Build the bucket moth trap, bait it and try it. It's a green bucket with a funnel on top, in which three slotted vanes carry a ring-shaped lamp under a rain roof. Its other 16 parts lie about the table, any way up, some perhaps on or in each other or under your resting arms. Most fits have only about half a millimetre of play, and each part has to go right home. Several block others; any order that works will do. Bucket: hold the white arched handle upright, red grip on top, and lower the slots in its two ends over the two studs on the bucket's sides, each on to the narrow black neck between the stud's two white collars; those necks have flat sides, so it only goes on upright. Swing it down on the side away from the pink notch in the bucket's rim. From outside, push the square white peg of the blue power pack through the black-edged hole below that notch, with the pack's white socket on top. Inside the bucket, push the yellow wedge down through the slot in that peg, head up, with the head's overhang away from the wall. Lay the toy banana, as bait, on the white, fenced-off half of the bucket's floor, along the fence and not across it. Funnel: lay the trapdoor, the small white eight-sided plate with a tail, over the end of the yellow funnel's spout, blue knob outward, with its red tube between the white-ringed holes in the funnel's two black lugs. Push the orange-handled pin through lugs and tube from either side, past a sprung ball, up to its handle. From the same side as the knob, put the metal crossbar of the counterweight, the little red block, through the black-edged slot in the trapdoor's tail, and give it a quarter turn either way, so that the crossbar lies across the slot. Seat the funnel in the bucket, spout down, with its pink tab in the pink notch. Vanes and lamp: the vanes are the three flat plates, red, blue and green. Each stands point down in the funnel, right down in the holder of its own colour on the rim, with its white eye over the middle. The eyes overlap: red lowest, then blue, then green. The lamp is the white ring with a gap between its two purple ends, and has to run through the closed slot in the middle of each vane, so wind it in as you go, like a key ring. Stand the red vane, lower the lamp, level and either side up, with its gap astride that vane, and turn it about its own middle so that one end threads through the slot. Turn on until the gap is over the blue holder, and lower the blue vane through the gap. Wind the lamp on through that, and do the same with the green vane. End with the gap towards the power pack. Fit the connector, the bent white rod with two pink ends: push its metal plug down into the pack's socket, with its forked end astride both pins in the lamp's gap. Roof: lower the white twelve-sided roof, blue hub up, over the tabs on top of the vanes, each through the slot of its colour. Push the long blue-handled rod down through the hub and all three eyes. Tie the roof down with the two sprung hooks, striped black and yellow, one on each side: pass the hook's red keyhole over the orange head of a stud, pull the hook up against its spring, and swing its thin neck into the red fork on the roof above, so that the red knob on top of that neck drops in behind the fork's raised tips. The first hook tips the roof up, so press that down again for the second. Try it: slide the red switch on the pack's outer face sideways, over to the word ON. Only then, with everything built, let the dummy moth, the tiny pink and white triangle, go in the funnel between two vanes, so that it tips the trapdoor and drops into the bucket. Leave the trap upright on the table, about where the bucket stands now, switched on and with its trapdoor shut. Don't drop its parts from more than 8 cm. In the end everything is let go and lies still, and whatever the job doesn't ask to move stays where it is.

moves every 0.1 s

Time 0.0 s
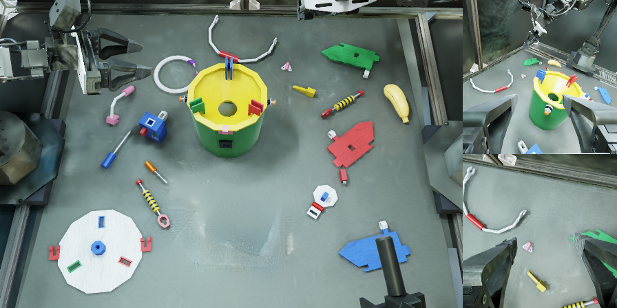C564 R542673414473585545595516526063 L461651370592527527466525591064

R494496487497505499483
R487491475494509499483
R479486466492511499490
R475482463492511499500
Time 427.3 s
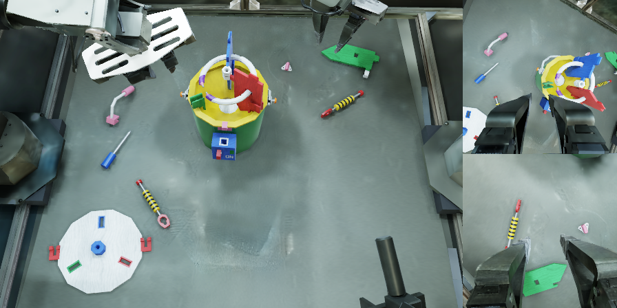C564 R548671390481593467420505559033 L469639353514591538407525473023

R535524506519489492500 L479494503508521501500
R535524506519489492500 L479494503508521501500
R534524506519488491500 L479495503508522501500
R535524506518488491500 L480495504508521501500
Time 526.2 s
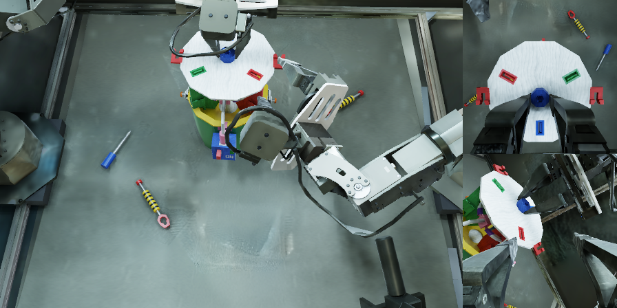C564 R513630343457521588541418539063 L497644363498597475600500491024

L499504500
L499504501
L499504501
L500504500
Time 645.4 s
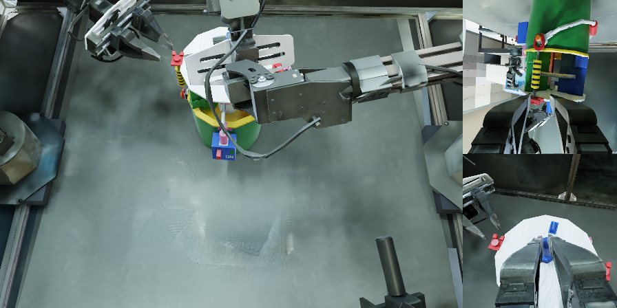C564 R497633365479549585597501523005 L469652372581527448449490415026

R500503500 L496496498494479504500
R500504500 L496497499493478504500
R501503500 L497497499492478502500
R500504500 L497497499492479502500
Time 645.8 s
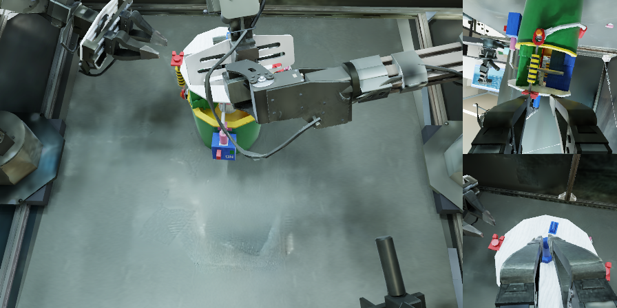C564 R497633365479549585597501523005 L468650373592527470474481405026

R500505500 L497498497491480501500
R501504500 L496499496490480501500
R501504500 L497498495488481500500
R501503500 L497498496487481500500
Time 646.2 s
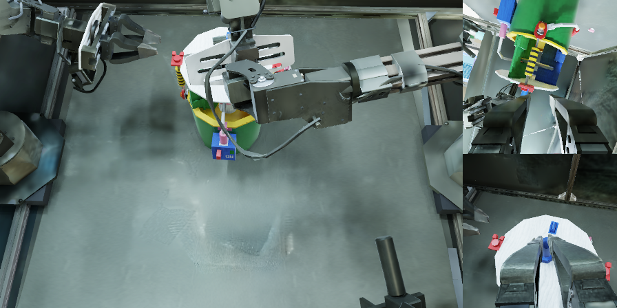C564 R497633365479549585597501523005 L467648373597525491499470405026

R500504500 L497497496486482499500
R500503500 L496499496485483499500
R500504500 L496499497484484498500
R500504500 L496501496483485498500
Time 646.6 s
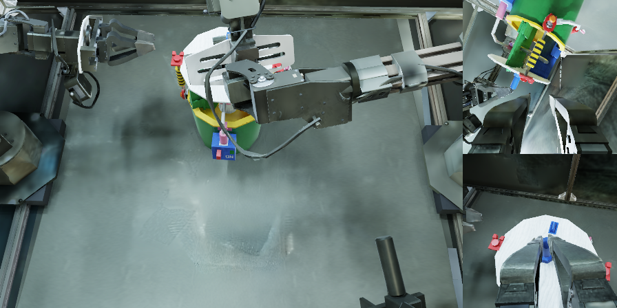C564 R497633365479549585597501523005 L465646373597522508518454413026

R500504499 L496501496482486498500
R501504500 L497501496481487497500
R500503500 L497501497481488497500
R501504499 L497502497480489497500
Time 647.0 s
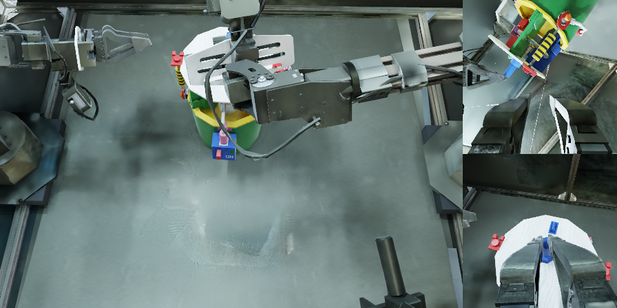C564 R497633365479549585597501523005 L464644372596520520528436429026

R501504500 L496502497479490498500
R501504500 L496503496479490498500
R500504500 L497502496479491498500
R501504500 L498502497479491498500
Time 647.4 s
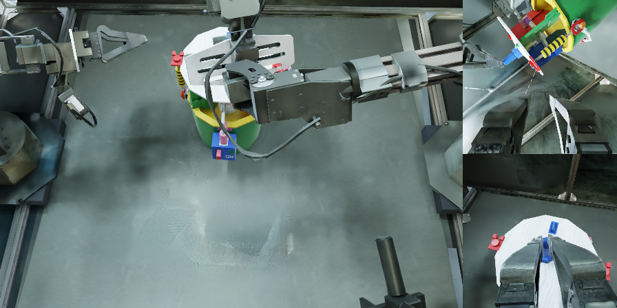C564 R497633365479549585597501523005 L462643372594522527533420451026

R501504500 L498500497479491498500
R500504499 L499499497478492498500
R501503500 L501496496478492497500
R501504500 L501494498479492497500
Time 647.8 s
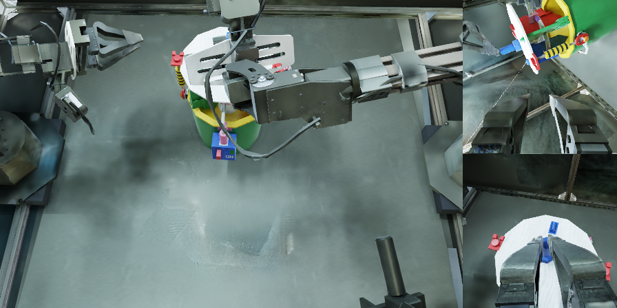C564 R497633365479549585597501523005 L460643372591527531535409478026

R500504500 L501494497480492498500
R500504499 L501493496480492498500
R501504500 L501493497480492499500
R501503500 L501493498480492499500
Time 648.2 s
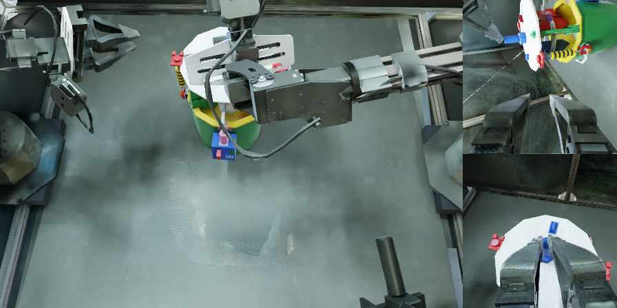C564 R497633365479549585597501523005 L459642371588534534535406505026

R500504500 L501494497480492499500
R500504500 L501494496479492499500
R500504500 L501494495480492500500
R501504499 L501493497480491500500
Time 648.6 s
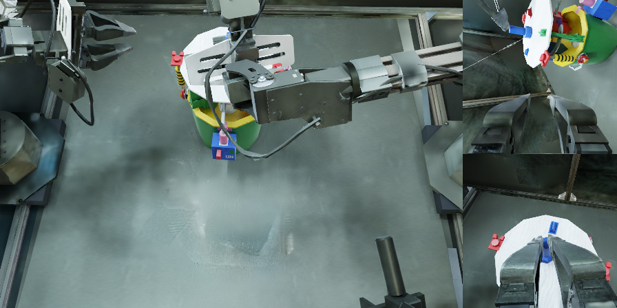C564 R497633365479549585597501523005 L457641371584542534532411532026

R501504500 L501493496480491500500
R500504500 L502494496480491501500
R501503500 L502495496480491502500
R501504500 L502495498480491502500
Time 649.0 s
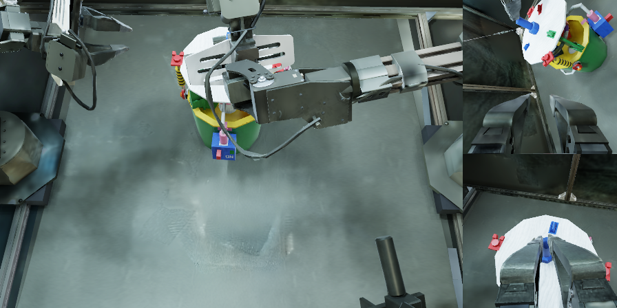C564 R497633365479549585597501523005 L456639370579552532528423557026

R500504500 L502495497481491502500
R500504500 L502495497480490502500
R501494499499501499500 L501495499481489502500
R501483499498502499500 L500495501481489502500
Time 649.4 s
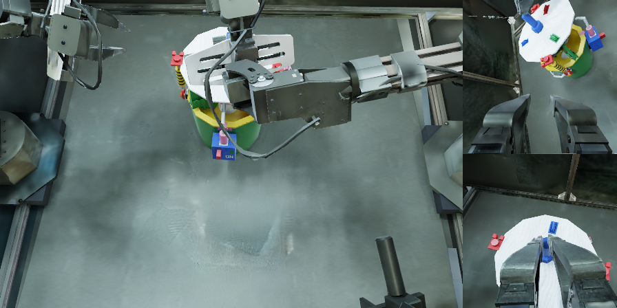C564 R497633365481550584597499523005 L455638369574561528521440577026

R500485496 L500495501481488503500
R500487493501502501500 L500495500481488503500
R497490480505504503530 L501495499482489503500
R496494467508505504530 L501495500482489503500
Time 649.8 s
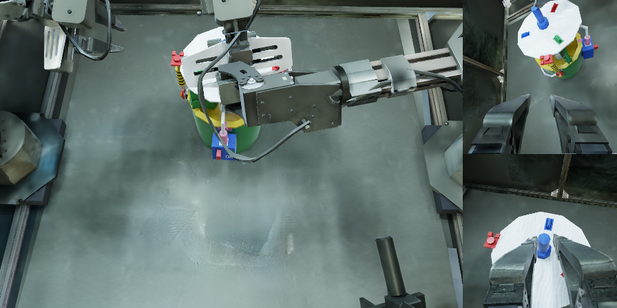C564 R497633362487550586598496517024 L454637368568570522511460591026

R494494456510506504518 L501495501484490503500
R494491453510506505500 L502496501486491503500
R495489456510507505500 L502496501487492503500
R496493458509507506500 L501496501485491504500
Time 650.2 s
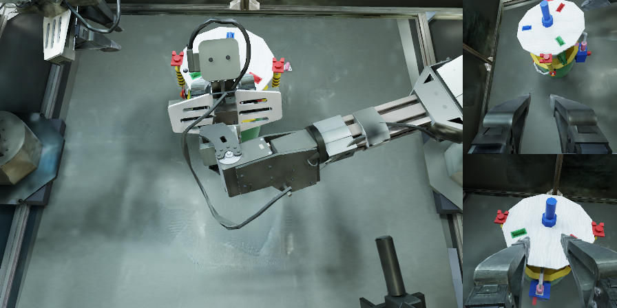C564 R495635347494540592600495509034 L453636367563576516502478598026

R498496459509508506500 L501495501483489504500
R499503463508506506500 L501494501483489504500
R500506469507505505500 L501495501484490504500
R500503479505503505500 L501496501489493502500
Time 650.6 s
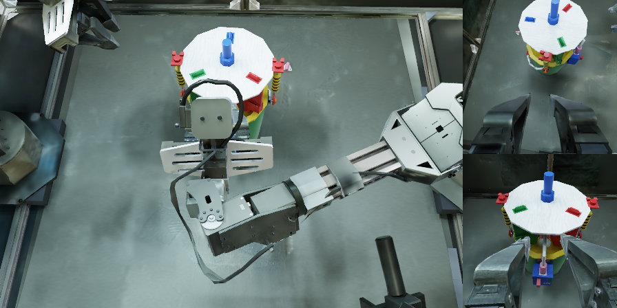C564 R494641336501532595600495501034 L453635367557582507489498599026

R500502487503502505500 L501496501492495502500
R499502490502501505500 L502497501493496502500
R499502491502500505500 L502497501494497501500
R499500491501500505500 L503497502496497501500
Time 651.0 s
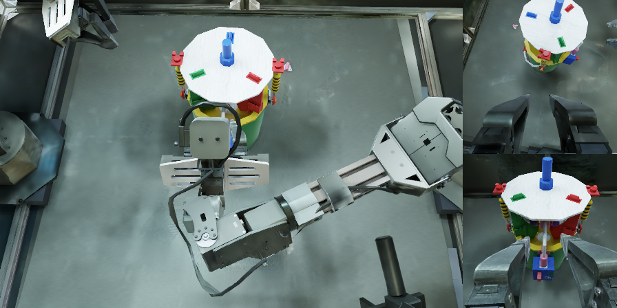C564 R494646334503529596600496498034 L452635366555583503484507599026

R499497492501500505500 L502497502497497501500
R499498493501500504500 L503496502497498501500
R499497493501499504500 L502497503497498501500
R499495492501499505500 L503497503497498501500
